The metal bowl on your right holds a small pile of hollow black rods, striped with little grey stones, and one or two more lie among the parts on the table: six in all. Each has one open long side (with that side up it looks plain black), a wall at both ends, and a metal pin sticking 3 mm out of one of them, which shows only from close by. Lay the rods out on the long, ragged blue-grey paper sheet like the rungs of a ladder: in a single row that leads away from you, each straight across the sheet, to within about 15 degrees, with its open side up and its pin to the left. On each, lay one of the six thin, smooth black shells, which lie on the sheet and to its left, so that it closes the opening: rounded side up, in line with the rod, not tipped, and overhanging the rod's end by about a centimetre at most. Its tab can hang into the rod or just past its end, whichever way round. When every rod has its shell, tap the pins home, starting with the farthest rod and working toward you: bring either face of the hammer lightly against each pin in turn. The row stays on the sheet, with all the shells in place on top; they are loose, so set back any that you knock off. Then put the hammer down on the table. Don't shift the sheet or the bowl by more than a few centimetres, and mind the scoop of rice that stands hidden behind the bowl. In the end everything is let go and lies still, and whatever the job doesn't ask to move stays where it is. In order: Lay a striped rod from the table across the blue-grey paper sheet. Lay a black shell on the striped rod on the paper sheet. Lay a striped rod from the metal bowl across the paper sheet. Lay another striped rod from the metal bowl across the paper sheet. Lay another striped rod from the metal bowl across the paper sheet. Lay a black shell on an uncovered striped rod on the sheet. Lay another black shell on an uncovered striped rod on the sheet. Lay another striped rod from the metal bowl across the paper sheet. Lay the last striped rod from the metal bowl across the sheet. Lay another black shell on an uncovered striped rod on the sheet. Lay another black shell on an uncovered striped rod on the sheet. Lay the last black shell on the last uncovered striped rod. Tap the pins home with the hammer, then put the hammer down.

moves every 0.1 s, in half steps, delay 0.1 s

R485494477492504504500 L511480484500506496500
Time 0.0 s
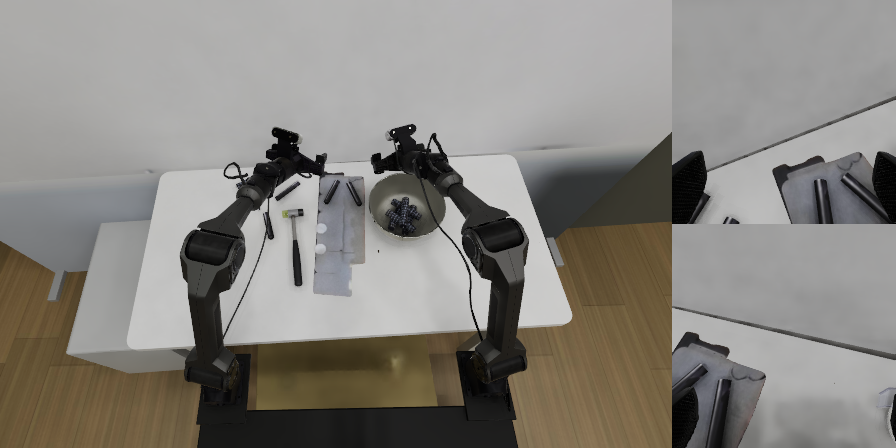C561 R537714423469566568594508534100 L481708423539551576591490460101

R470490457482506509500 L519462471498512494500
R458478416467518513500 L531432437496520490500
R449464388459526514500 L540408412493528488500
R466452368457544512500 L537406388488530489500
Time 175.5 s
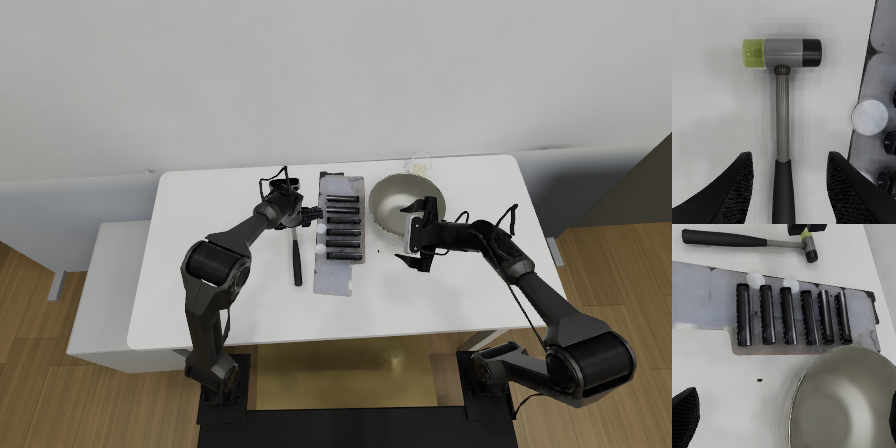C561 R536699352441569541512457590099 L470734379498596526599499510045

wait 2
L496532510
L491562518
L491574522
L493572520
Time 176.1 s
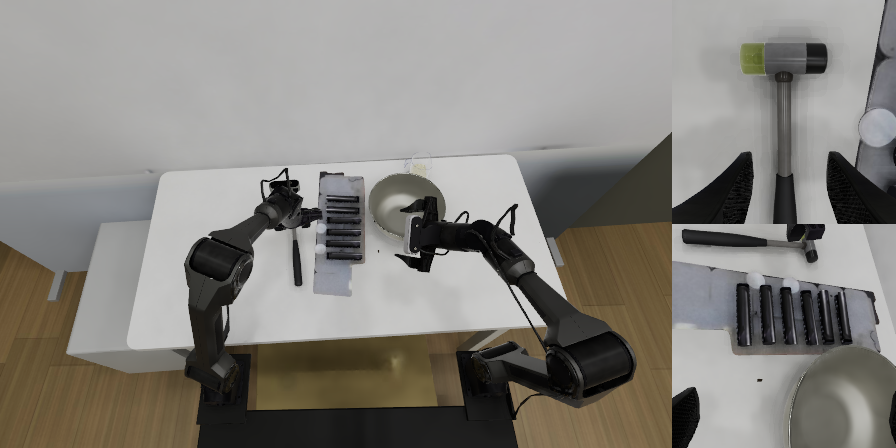C561 R536699352441569541512457590099 L469742382498597526599499510045

L497554516
L499542514
L500528510
L500518506
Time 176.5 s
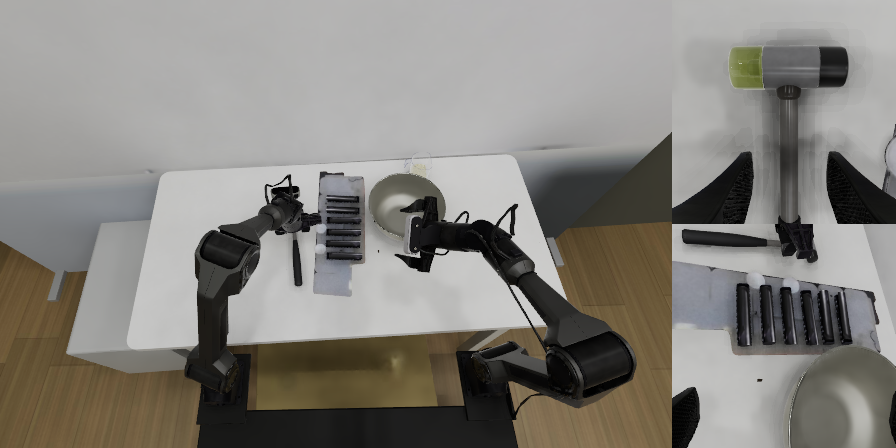C561 R536699352441569541512457590099 L468749383498597526599500510045

L500506504
hold
L500500502500498500460
L500500502500498500460
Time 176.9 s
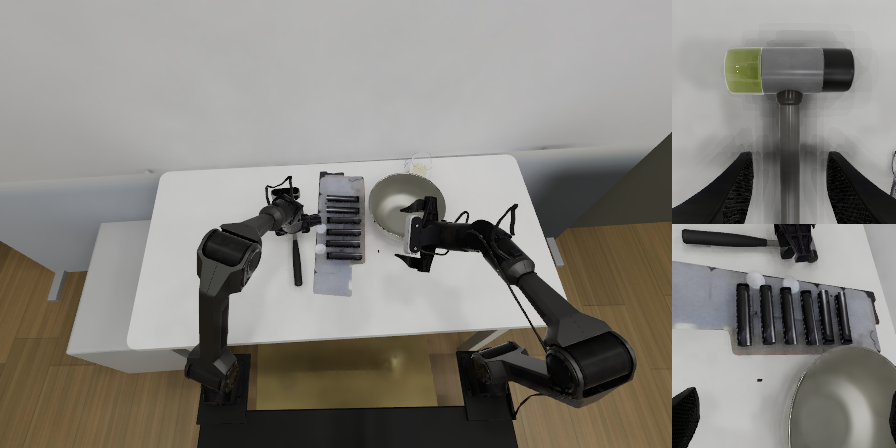C561 R536699352441569541512457590099 L468751384498597526599499510037

L500500502500498500470
L502498502500500500489
L502498502500500500489
L502498502500500500489
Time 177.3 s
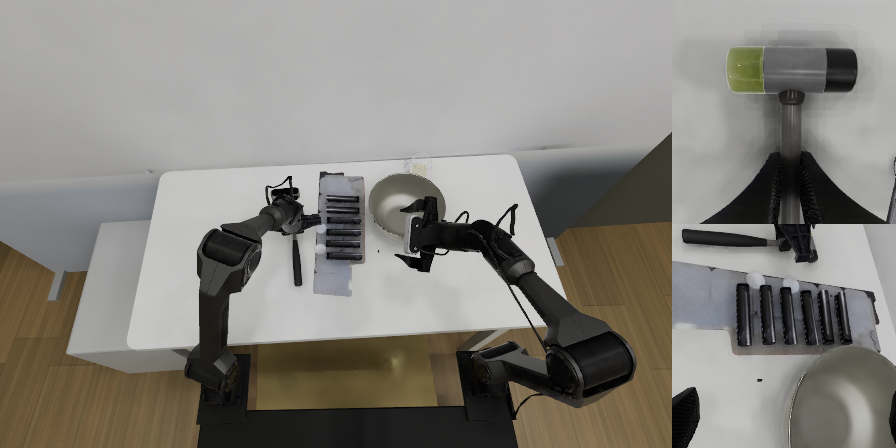C561 R536699352441569541512457590099 L468751384498597526599499511011

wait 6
L502484500
L502472500
L502448504
L506422510502502500490
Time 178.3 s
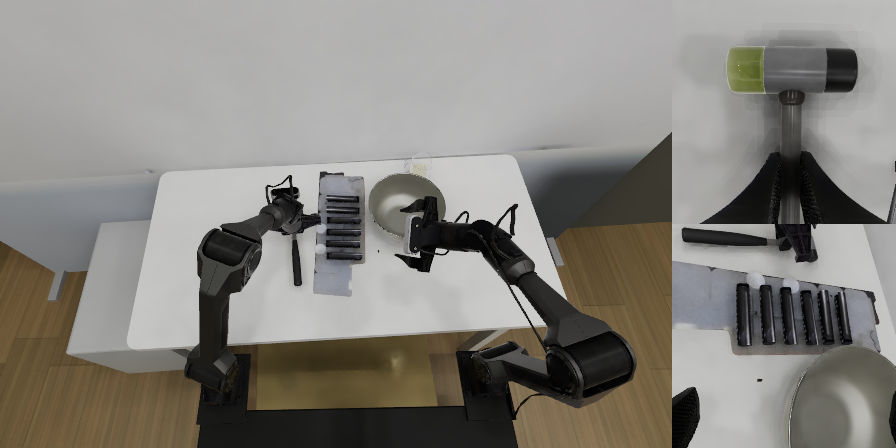C561 R536699352441569541512457590099 L468751384497597524599501511011

L520426541500512498490
L533440570496522498490
L547474570492526498490
L553502557490526498490
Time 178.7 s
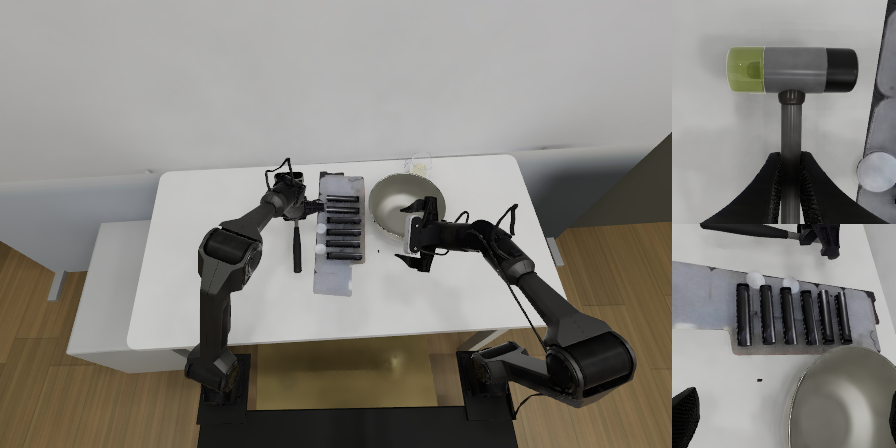C561 R536699352441569541512457590099 L472742394499597523600501502011

L549516526492518498490
L542516508496508498490
L532504499
L522492499
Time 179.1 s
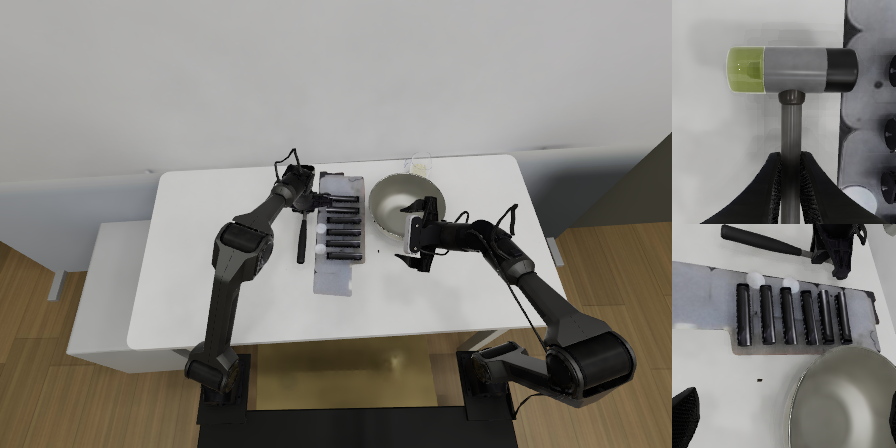C561 R536699352441569541512457590099 L477746397500598519600501496011

L512484501
L508482500
L506484500
L508482500
L508482500
L508484500
L506484500
L508482500
L508482500
L508482500
L508484500
L508484500
L506484502
L516488501
L526492501502500494490
L528496501
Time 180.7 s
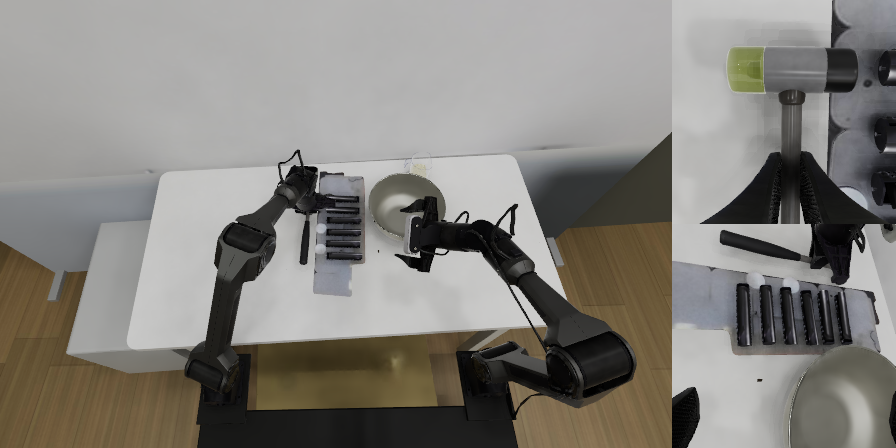C561 R536699352441569541512457590099 L479747397500598519600500496012

L524502501
L526502501
L528498501
L530494501
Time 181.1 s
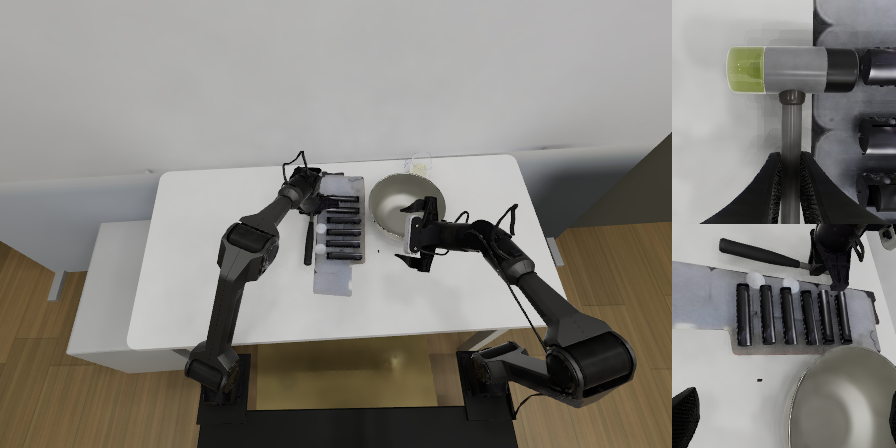C561 R536699352441569541512457590099 L482748397501598518600499496012

L530490501
L520490501
L512490501
L482484501
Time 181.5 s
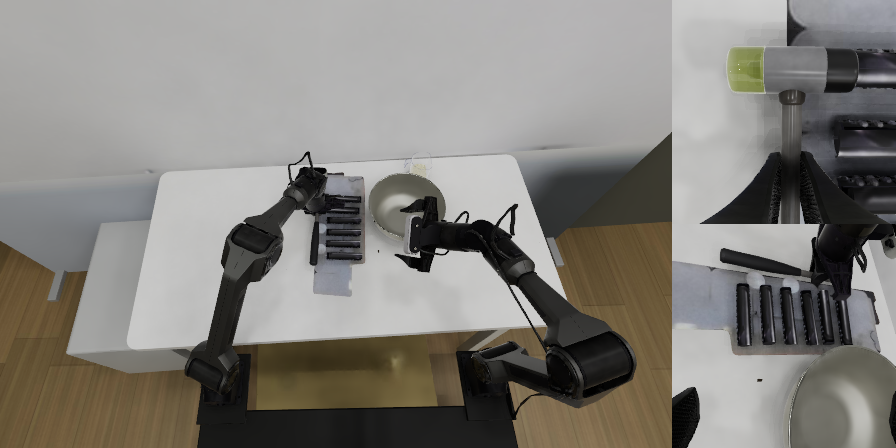C561 R536699352441569541512457590099 L485748397502598519600499496012

L458478502
L464480462
L473482427
L499490440
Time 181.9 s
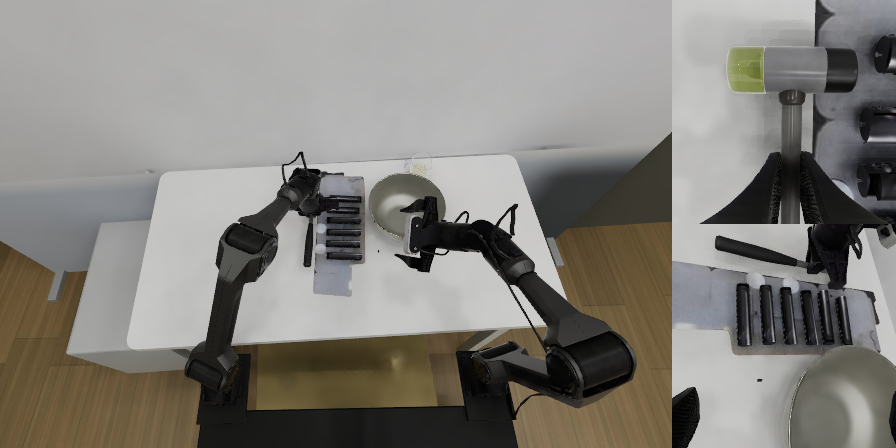C561 R536699352441569541512457590099 L480747393501598517600499496012

L519498469
L530498495506502498490
L532494503506502498490
L528494503
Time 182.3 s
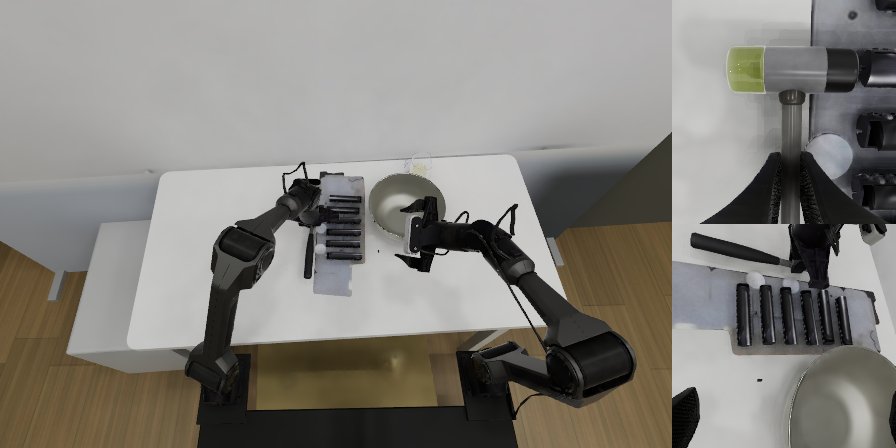C561 R536699352441569541512457590099 L482748386502598517600499496012

L526494503
L518494503
L510492502
L484486505
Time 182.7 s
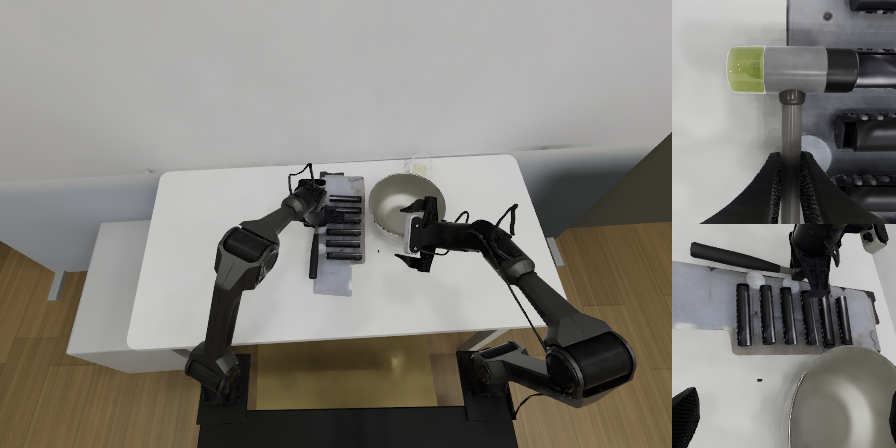C561 R536699352441569541512457590099 L485748387502598518600499496012

L458478508
L464480460
L476484413
L499494426
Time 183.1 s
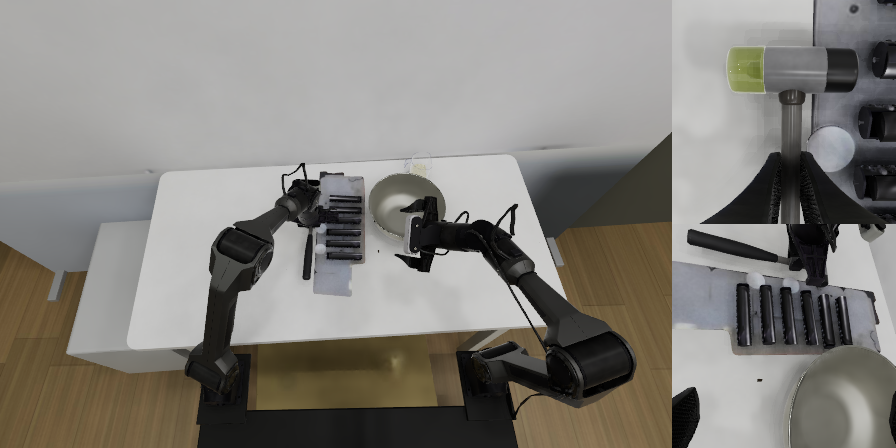C561 R536699352441569541512457590099 L480747383501598518600499496012

L520502461
L528500493506502496490
L530498503506500496490
L528498503
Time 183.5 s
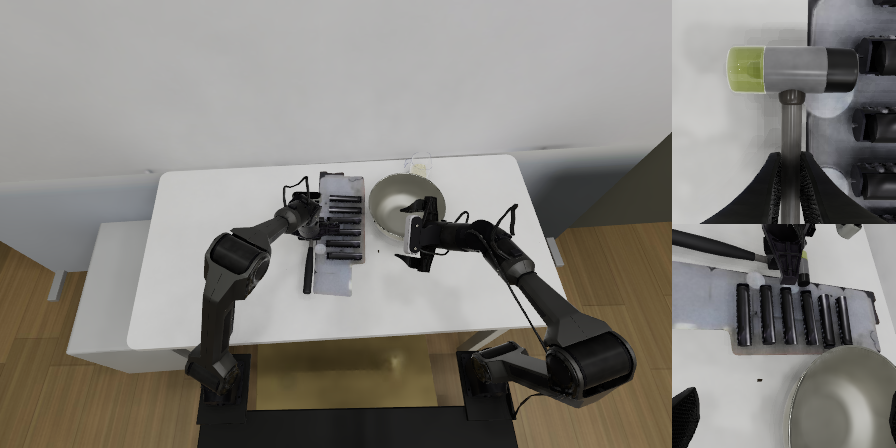C561 R536699352441569541512457590099 L482748376502598518600499496012

L528496503
L520494505
L512494503
L482488503
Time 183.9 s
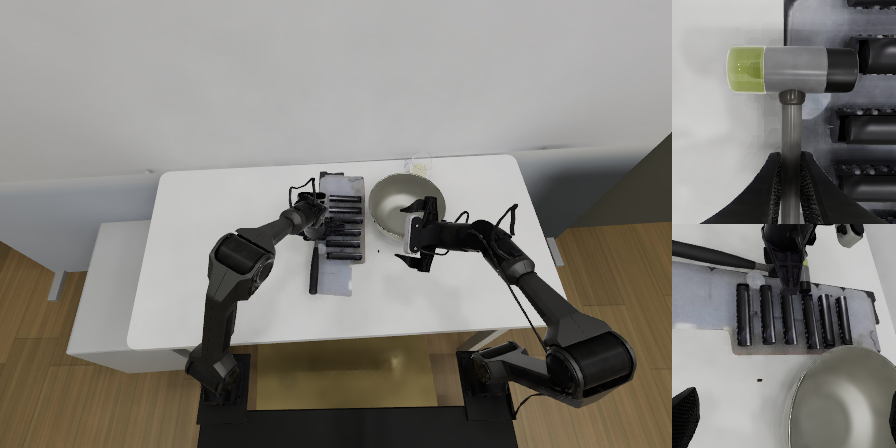C561 R536699352441569541512457590099 L486748376502598519600498496012

L458482504
L457484468
L465486434
L489496443
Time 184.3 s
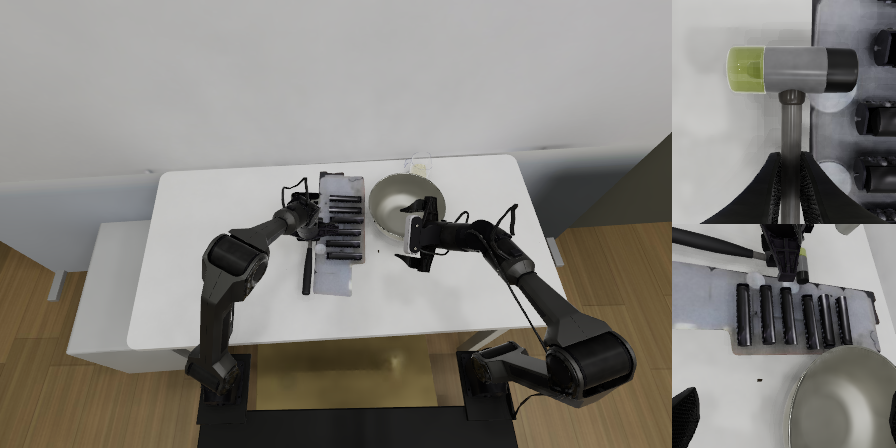C561 R536699352441569541512457590099 L479747371502598518600499496012

L507504468
L512500495
L508496502
L504496500
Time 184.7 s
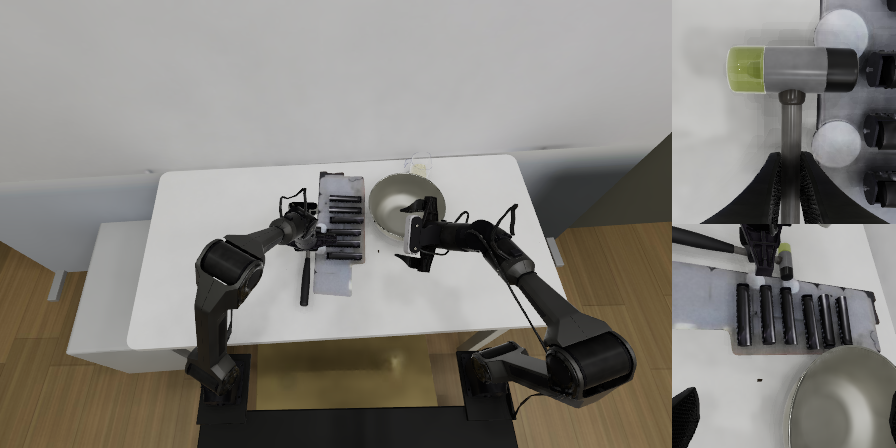C561 R536699352441569541512457590099 L480747368502598518600499496012

L502496500
L502496500
L502496500
L502496498
L502496500
L502496500
L502496498
L502496500
L502496500
L502496500
L512504501500502498490
L524510501
L528510499
L528504501
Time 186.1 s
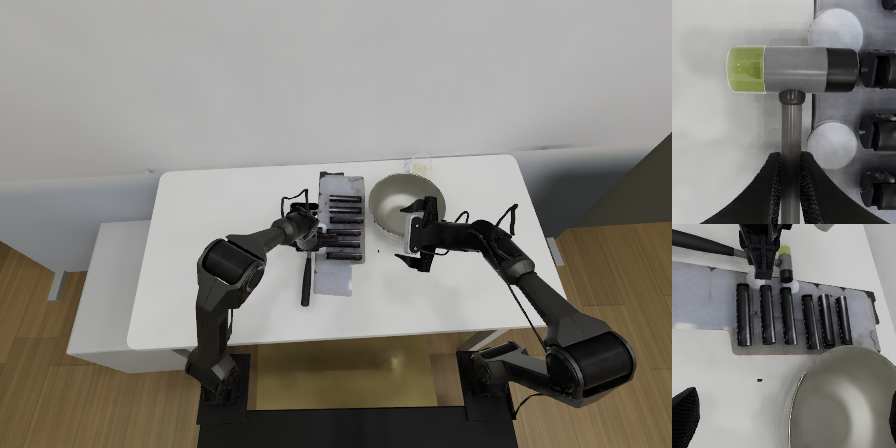C561 R536699352441569541512457590099 L481748367502598518600499496012

L520498503
L512496505
L484490505502498498490
L460484506
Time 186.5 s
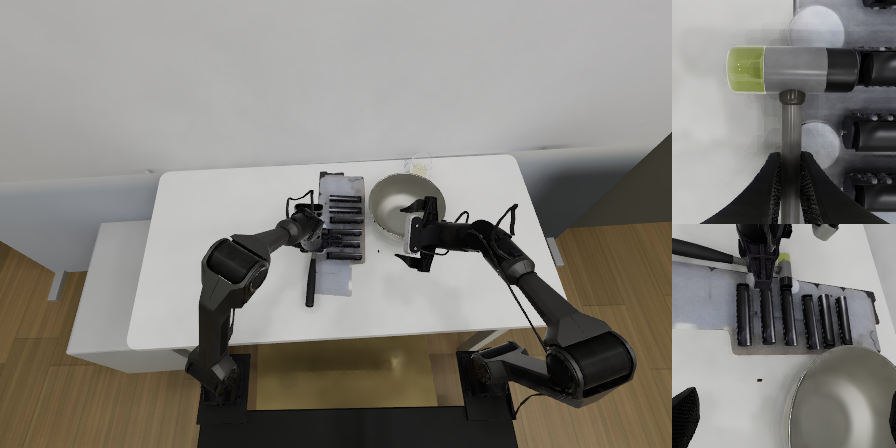C561 R536699352441569541512457590099 L483749367503598518600498496012

L466486466
L479490427
L501502434
L516508463
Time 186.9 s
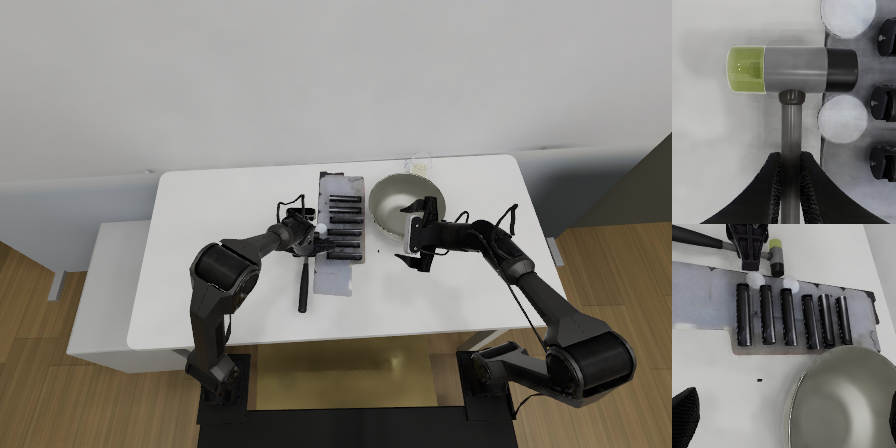C561 R536699352441569541512457590099 L479747361502598518600498497012

L522506491
L526504499
L526504497
L524502499
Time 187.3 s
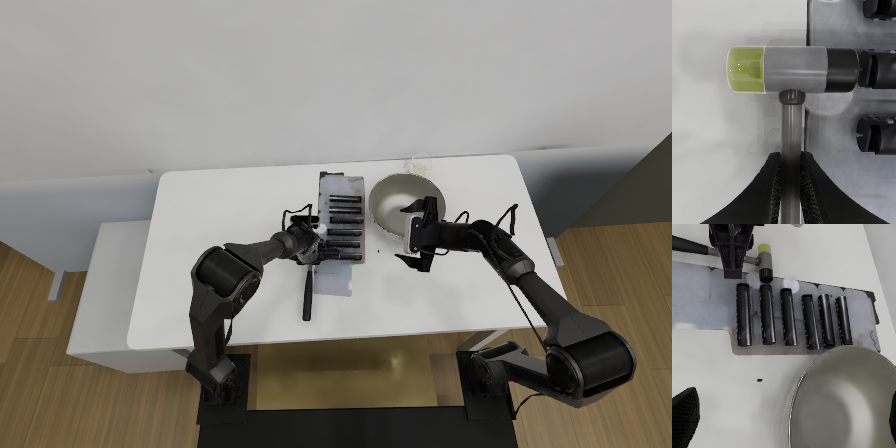C561 R536699352441569541512457590099 L482748358503598518600498497012

L516500503
L508500502
L480494503
L458486504
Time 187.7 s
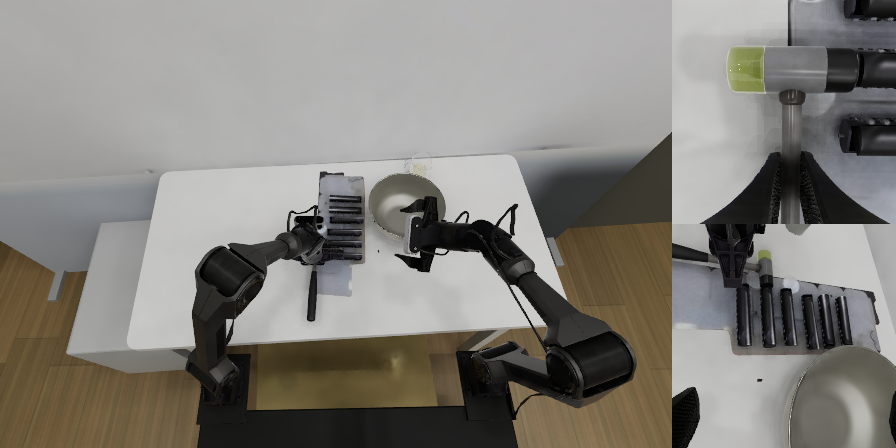C561 R536699352441569541512457590099 L484749358503598519600497497012

L462488462
L476490421
L497502430498500500490
L512510461
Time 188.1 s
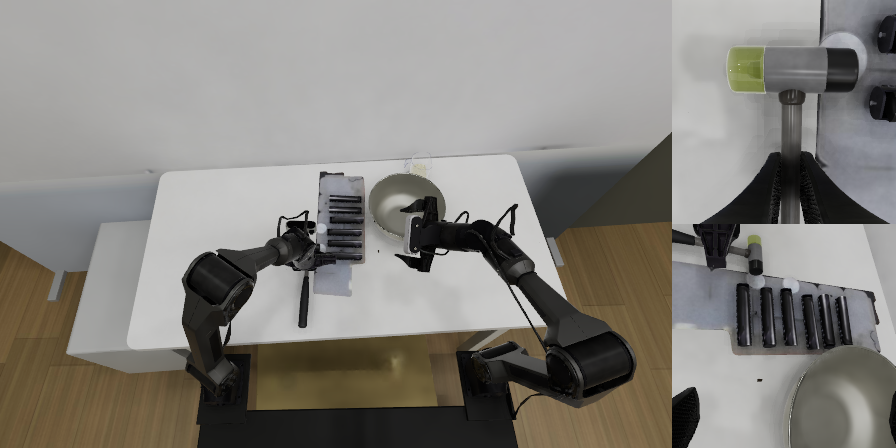C561 R536699352441569541512457590099 L479747350502598518600499497012

L522508491
L526508497
L526506497
L524504501
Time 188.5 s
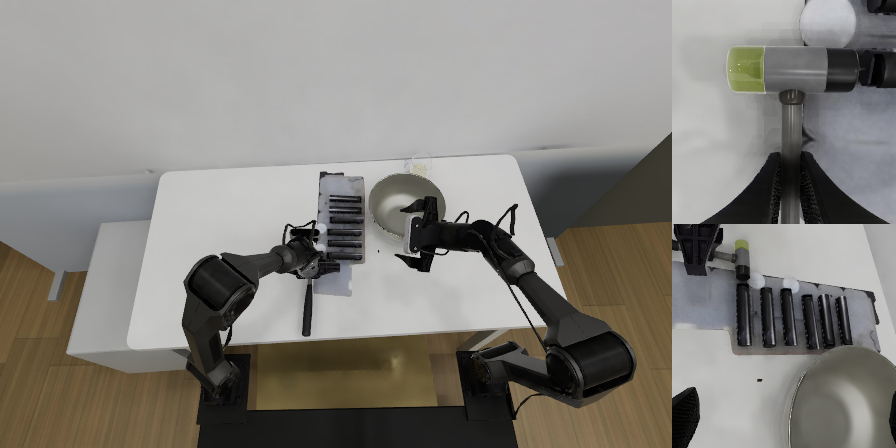C561 R536699352441569541512457590099 L483748348502598518600498497012

L516500503
L508500502
L480494501
L456488502
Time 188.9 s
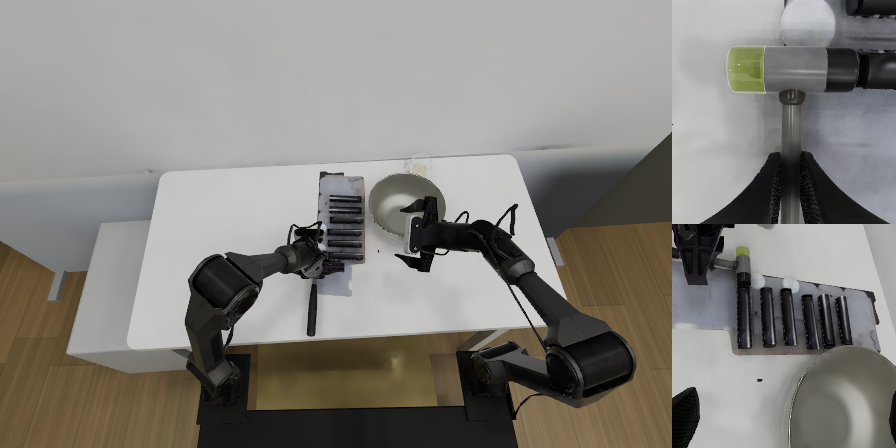C561 R536699352441569541512457590099 L485748348503598519600498497012

L449482516502500500490
L453478528504500498490
L450472548508500498490
L441466563512500499490
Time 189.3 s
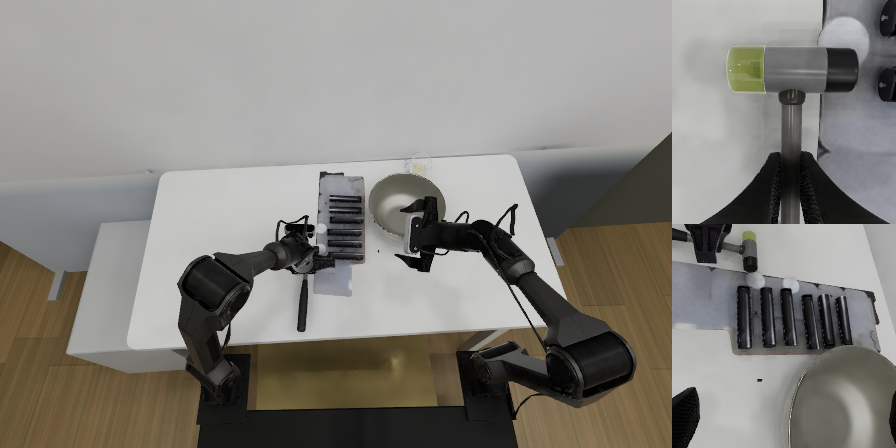C561 R536699352441569541512457590099 L477746352502598520600498497012

L451480558512502499490
L466498546510502498490
L485514527506502498490
L495522514
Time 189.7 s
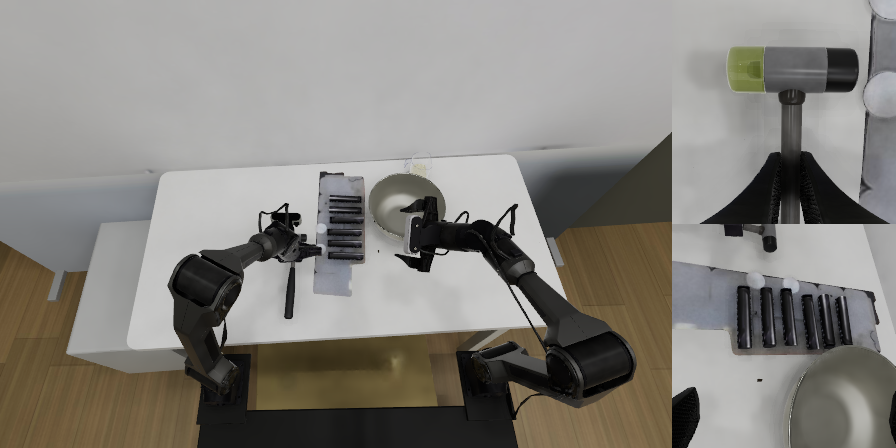C561 R536699352441569541512457590099 L470745360503597524600498497012

L500518506
L498510504
L496506502
L496504500
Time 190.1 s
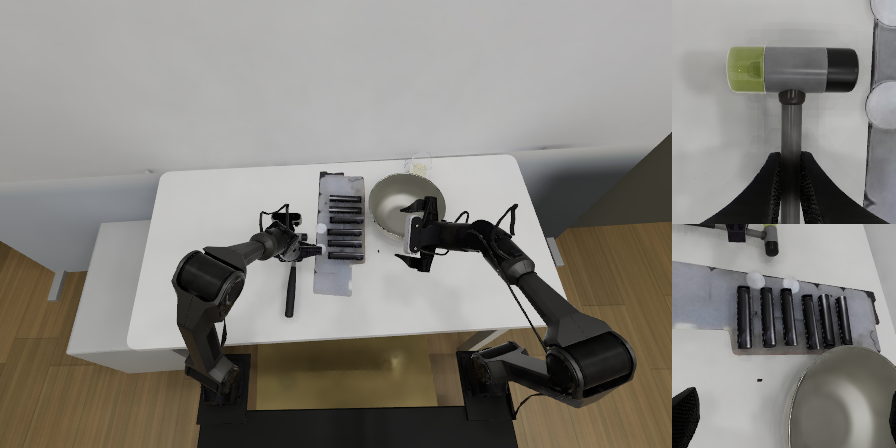C561 R536699352441569541512457590099 L470746361503597525600497497012

L496504500
L496504500
L496504500
L498504500
L498504500
L498504500
L496504498
L496502498
L498502498
L496502498
L496502498
L498500492
L499498486
L496512492
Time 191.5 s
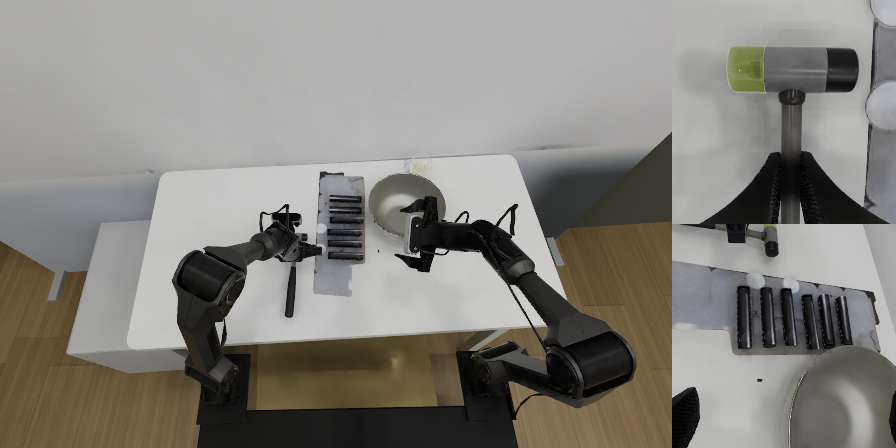C561 R536699352441569541512457590099 L470747361503597525600497496012

L496524500500498498490
L500526506
L500528504
L498518502
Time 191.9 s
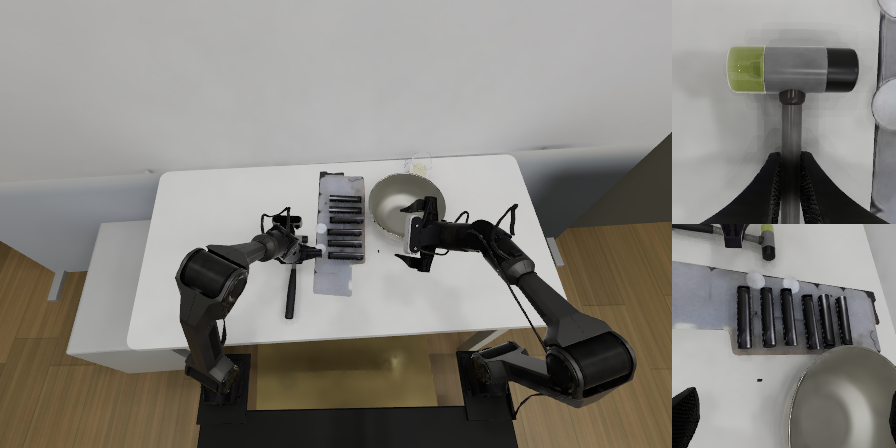C561 R536699352441569541512457590099 L470750361504597525600497496012

L496508500
L494504498500500500529
L494502498500498500529
L496502498500498500521
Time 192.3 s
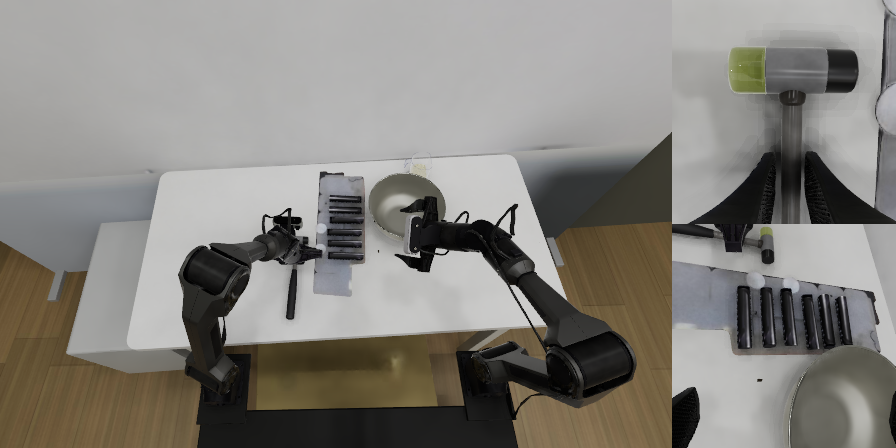C561 R536699352441569541512457590099 L470751361504597526600497496036

L494504496
L494504496
L496504496
L494504494
L494504494
L494504494
L494488492
L494474492
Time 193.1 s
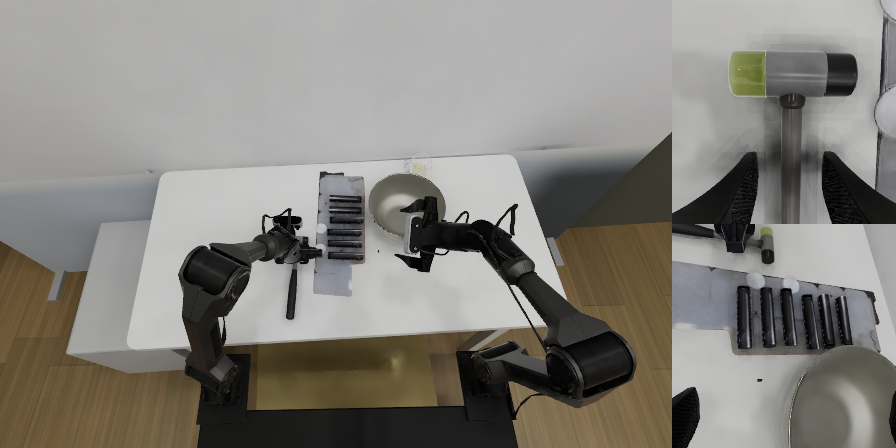C561 R536699352441569541512457590099 L470751361504596526600496496039

L495438480
L495408470
L494406464
L496416462496502502500
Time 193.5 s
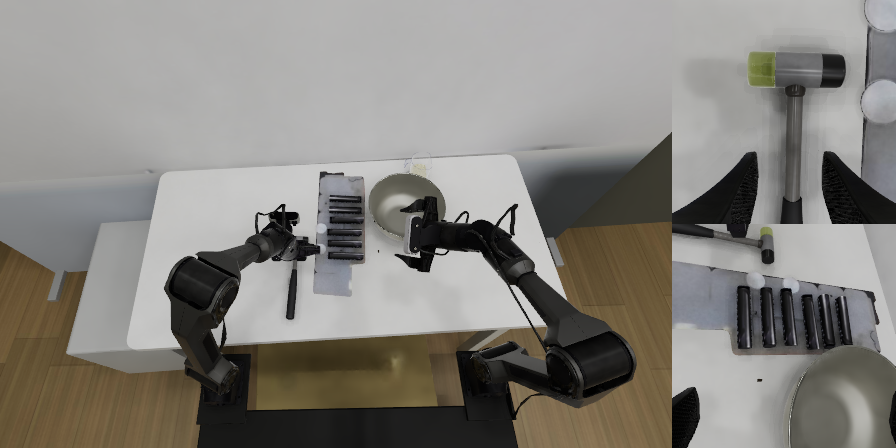C561 R536699352441569541512457590099 L469741360504596527600497497039

L501448474
L503474484
L504490492
L504494494
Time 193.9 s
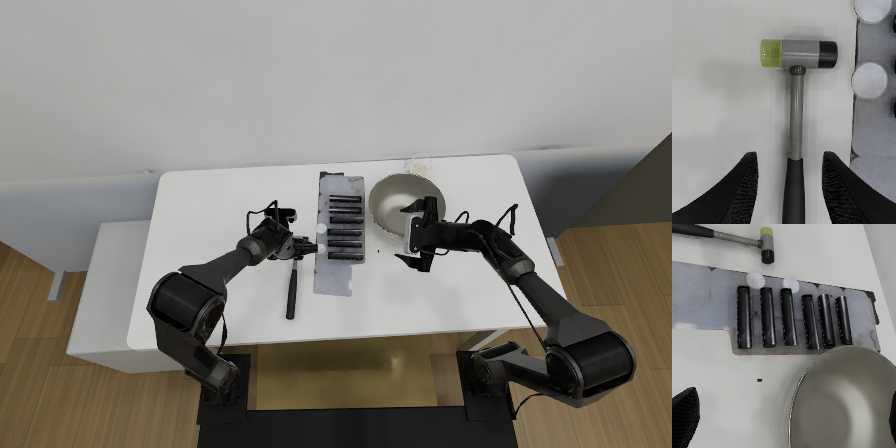C561 R536699352441569541512457590099 L468733356503597526600498497039

L504496494
L504496494
L504494496
L506494496
L504496494
L504496496
L504496496
L504494496
L504496496
L504496496
L504494496
L504494496
L504496496
L504496496
L504496496
L504494496
L504494496
L504496496
L504496496
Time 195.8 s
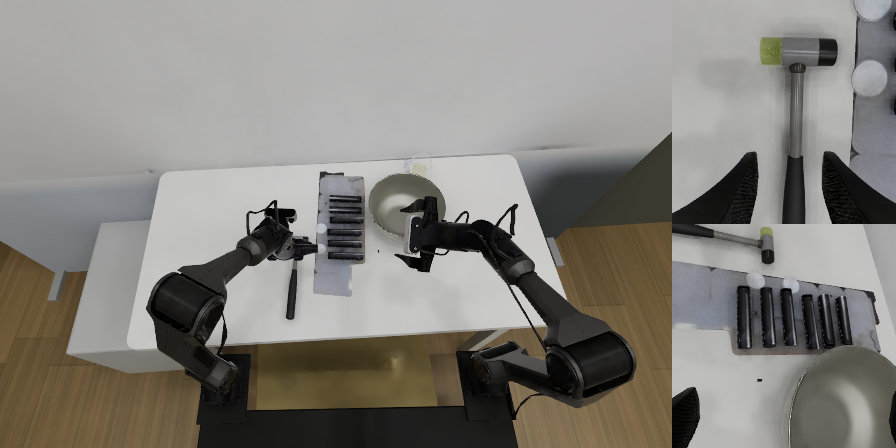C561 R536699352441569541512457590099 L468733356503597525600498497039

done
